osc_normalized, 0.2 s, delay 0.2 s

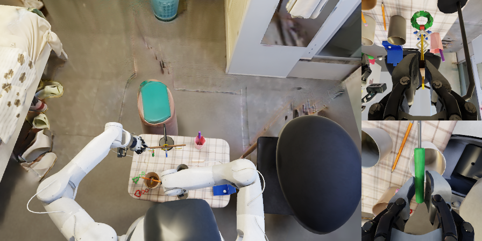R 272 -9 165, 6 -23 -97, -95 -32 2, 13. L 455 198 246, 8 -50 -87, 99 15 0, 8. Camera 77 6 1433, 42 2 -91, 7 -100 2

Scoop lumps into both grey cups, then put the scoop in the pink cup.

[-0.082, 0.127, 0.010, 0.066, 0.006, 0.044, 1.00, 0.000, 0.000, 0.000, 0.000, 0.000, 0.000, 1.00]
